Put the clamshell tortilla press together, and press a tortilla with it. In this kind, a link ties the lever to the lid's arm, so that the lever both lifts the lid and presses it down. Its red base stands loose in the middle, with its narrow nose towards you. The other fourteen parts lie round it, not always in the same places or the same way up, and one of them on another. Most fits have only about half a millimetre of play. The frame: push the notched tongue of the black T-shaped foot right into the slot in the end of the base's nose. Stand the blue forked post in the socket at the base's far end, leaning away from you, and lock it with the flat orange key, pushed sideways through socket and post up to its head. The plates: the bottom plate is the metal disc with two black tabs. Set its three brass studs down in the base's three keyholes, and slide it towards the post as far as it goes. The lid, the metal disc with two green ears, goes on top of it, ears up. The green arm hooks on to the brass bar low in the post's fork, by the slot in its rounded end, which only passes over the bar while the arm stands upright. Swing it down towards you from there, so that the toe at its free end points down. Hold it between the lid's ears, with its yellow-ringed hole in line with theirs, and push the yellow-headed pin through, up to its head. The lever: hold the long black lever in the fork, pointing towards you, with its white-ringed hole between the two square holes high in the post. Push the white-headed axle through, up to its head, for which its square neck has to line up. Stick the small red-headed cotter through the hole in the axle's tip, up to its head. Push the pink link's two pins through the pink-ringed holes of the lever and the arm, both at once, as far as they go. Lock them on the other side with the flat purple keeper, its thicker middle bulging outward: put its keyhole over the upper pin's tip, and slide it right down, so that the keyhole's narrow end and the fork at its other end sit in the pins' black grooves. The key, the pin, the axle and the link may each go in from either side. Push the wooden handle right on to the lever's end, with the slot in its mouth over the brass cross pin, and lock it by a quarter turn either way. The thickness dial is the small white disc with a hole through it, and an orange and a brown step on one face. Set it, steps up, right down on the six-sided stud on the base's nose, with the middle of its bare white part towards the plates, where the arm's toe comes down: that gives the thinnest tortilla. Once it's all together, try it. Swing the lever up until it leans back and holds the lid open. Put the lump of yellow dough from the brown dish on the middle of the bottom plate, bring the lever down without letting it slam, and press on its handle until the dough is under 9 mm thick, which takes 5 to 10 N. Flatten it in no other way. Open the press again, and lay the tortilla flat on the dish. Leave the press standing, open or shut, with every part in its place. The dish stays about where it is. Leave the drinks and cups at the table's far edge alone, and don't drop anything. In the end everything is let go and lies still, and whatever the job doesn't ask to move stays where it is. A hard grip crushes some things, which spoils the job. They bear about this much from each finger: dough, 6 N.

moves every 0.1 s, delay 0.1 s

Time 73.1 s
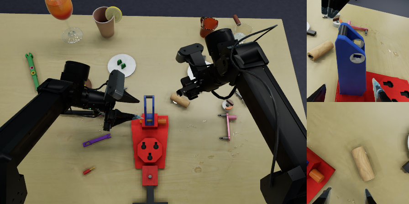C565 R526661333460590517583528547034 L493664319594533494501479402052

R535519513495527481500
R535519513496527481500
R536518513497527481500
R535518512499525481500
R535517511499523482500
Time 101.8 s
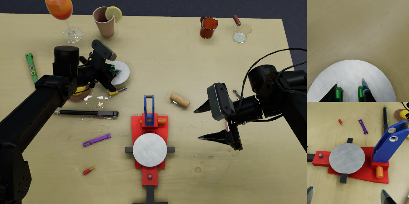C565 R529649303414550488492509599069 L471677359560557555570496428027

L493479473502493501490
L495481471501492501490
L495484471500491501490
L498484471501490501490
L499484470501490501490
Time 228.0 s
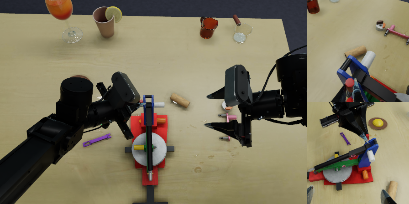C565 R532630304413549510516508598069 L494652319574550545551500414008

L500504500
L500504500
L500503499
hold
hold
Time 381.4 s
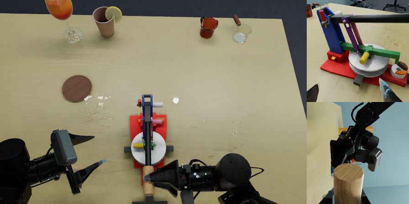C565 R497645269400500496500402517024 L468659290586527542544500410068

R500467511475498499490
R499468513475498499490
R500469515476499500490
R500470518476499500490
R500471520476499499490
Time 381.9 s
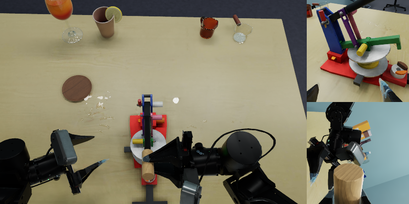C565 R497629276400499496498413550024 L468659290586527542544500410068

R500472522475499499490
R499474524476499500490
R499477525476498500490
R499479527476498500490
R500481529475498499490
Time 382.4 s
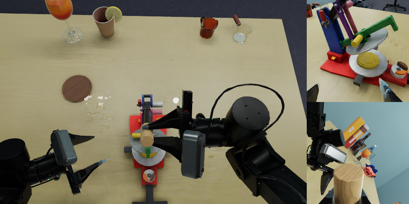C565 R496615288400499496498436576024 L468659290586527542544500410068

R500482531476498499490
R499485532476498500490
R499487532476499500490
R499489534476499500490
R499492535476499500490
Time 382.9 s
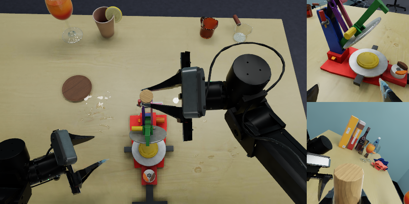C565 R496607303400499496497466594024 L468659290586527542544500410068

R500494535476498500490
R500496536476499500490
R499500536476499499490
R499502534477499499490
R499502522484499500490
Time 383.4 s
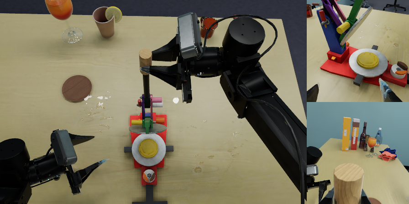C565 R495604321400499496496500600024 L468659290586527542544500410068

R500503518486499500490
R499504518487498500490
R500504517489499500490
R500504514491499500490
R500504512492499500490
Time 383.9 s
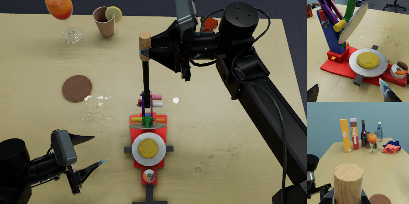C565 R495605330400498496496520598024 L468659290586527542544500410068

R499504511492499500490
R500503506494499500490
R500503506495499500490
R500503506496499500490
R500504508495500499490
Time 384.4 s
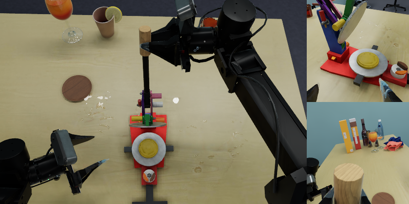C565 R495606333400498495495528596024 L468659290586527542544500410068

R500504508495500499490
R500504507495500500490
R499503504
R499502502
R499502501
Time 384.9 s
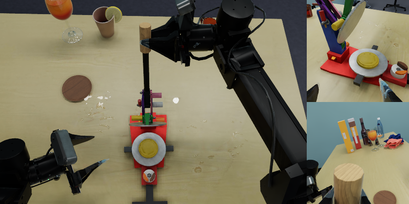C565 R495607336400498496495534594024 L468659290586527542544500410068

R499502501
R499502501
R499502501
hold
hold
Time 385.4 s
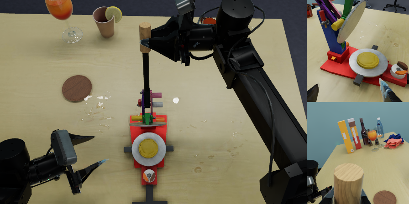C565 R495607336400498496495534594024 L468659290586527542544500410068

hold
R500501500500500500522 L502501499497498501500
R500500500500500500522 L504502499494496502500
R500500500500500500519 L508505499489492504500
R501500500 L510508499485489506500
R507501500 L511509500483486507500
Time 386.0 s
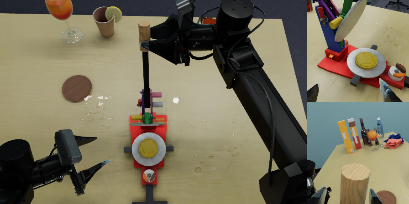C565 R495607336400498496495534594045 L471659289583533544548494413068

R512501499 L511510500483484507500
R520500499 L511510499484483508500
R525496498 L510510499485482508500
R527494497 L510510500486481508500
R526495497 L510510500487480509500
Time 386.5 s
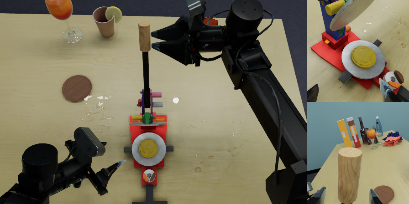C565 R501609337400498496496535594045 L478662288569552551567482428068

R517495497 L511510499489479509500
R507495496 L511511499491478509500
R500495496 L510512500493477509500
R500496496 L510511500496476509500
R501496497 L510510500499476509500
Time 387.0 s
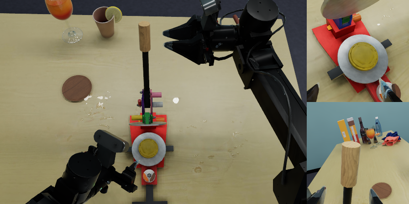C565 R507609338400498496496535594045 L485666286545567559586483453068

R501496497 L510509500502476509500
R501496498 L510508500505477507500
R501498499 L509508500508477506500
L503505501506484504500
L501503502508486503500
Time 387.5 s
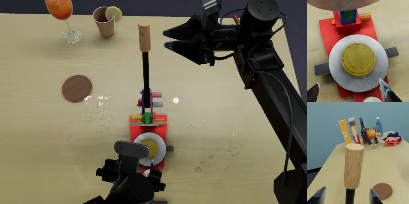C565 R507608337400498496495534594045 L494670285519568571598494479068

L503501503510487503500
L506502501510488503500
L502500502507491502500
L499499503508492501500
L500499502508492501500
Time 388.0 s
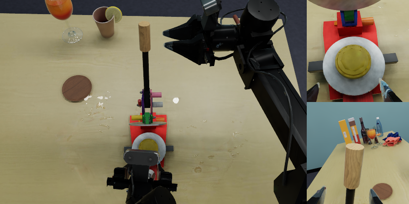C565 R507608337400498496495534594045 L497671285507561579600498492068

L502500501509492501500
L502500501509492501500
L501499502510492501500
L499498502507494501500
L496497502505496501500
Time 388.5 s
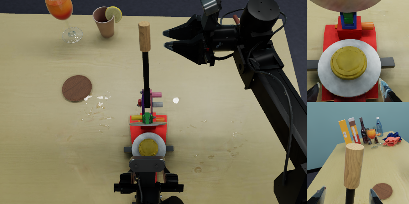C565 R507608337400498496495534594045 L500672284501553585600498500068

L495497503503497502500
L495497502503497502500
L495498502502497502500
L494499502502498503500
L496499501
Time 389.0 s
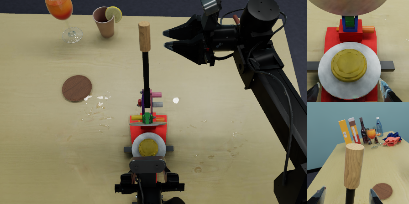C565 R507608337400498496495534594045 L500672285499551586600498502068

L497500500
L498500500
hold
hold
hold
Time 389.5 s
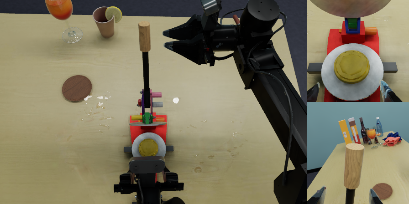C565 R507608337400498496495534594045 L499671285498550587600499503068

L499506510
L499510517
L500511520
L503509516
L504507513
L505505511
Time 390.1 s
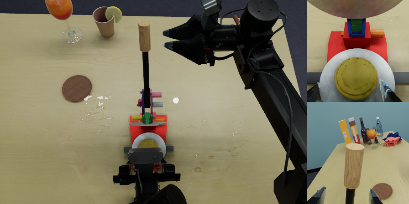C565 R507608337400498496495534594045 L497676292496550587600502504068

L505504509
L505503508
L505502508
L505502508
L505503508
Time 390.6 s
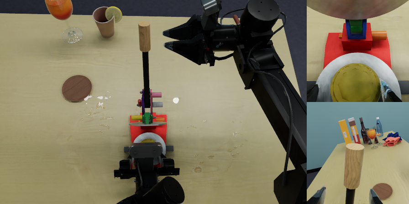C565 R507608337400498496495534594045 L497678295496550587600502504068

L504502505
L504501503
L504501501
L504501501
L504501500
L503501500
L503501500
